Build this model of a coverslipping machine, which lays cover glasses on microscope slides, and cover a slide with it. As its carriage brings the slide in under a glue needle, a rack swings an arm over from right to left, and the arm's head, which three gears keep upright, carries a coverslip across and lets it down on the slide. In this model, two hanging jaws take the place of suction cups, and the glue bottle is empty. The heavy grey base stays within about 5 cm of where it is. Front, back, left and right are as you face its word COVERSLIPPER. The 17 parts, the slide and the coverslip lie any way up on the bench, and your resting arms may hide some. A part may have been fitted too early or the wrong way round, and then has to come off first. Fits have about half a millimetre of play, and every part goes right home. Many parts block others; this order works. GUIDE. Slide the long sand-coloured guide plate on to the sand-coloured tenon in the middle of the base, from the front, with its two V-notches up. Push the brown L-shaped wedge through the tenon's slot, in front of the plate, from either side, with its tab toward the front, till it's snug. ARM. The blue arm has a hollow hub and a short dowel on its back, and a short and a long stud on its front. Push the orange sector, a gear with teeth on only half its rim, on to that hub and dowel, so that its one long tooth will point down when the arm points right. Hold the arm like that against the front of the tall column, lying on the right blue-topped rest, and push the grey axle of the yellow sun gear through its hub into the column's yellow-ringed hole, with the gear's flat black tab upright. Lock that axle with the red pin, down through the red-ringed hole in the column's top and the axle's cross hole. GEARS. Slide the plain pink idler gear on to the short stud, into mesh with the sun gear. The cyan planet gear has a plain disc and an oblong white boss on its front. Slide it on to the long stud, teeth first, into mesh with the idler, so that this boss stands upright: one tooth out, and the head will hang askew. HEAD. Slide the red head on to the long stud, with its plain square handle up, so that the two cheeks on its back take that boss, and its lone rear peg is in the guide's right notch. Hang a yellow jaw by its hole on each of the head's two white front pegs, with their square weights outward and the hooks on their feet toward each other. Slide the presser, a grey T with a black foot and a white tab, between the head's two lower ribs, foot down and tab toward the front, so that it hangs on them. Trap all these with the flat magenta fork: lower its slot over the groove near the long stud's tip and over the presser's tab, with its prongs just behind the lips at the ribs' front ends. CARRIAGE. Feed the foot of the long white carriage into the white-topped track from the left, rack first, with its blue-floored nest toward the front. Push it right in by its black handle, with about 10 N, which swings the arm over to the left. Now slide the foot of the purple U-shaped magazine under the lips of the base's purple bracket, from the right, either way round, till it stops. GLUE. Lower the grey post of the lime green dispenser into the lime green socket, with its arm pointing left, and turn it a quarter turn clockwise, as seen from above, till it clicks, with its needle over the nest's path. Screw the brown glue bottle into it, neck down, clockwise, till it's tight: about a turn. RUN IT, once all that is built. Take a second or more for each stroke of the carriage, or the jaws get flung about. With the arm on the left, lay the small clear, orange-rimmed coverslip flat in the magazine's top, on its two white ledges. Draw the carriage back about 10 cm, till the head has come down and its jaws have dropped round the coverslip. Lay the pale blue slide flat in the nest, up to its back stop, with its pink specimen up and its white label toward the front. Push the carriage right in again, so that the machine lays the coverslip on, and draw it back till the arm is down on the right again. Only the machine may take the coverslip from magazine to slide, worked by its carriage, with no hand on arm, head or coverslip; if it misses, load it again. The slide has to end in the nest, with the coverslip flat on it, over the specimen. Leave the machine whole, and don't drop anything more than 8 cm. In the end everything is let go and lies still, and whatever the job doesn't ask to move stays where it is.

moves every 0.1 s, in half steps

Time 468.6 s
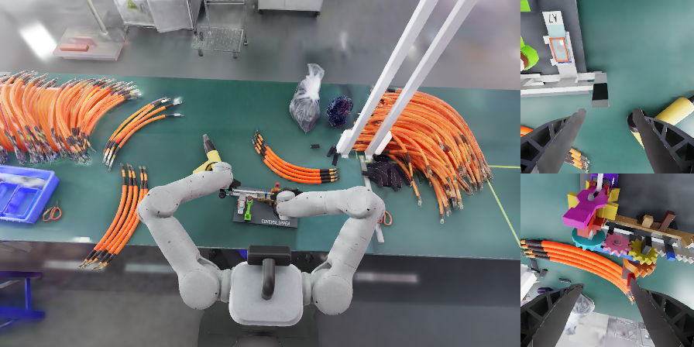C561 R538807396510577563402517495059e587703333 L463812405500595532401495513058e419708334

L485576451519522509500e485512493
L499576434518528505500e483514491
L520570416518532497500e483514491
L541558403515534489500e483514491
L551542394509532483500e483512491
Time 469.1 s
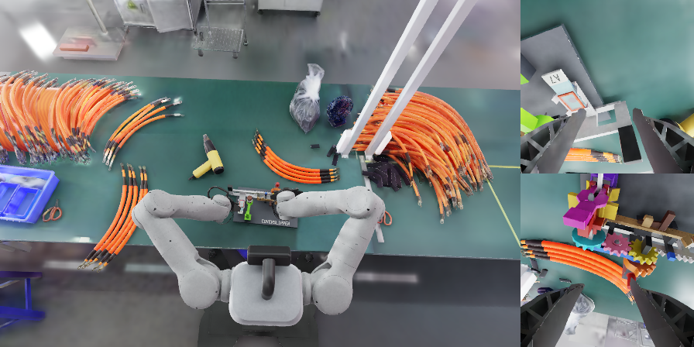C561 R538807396510577563402517495059e587703333 L468830387514585550409492540058e415711332

L555528396505528480500e485510491
L546514415505520482500e490508495
L530508442501512488500e494506496
L512504473500506496500e496502498
L502500494
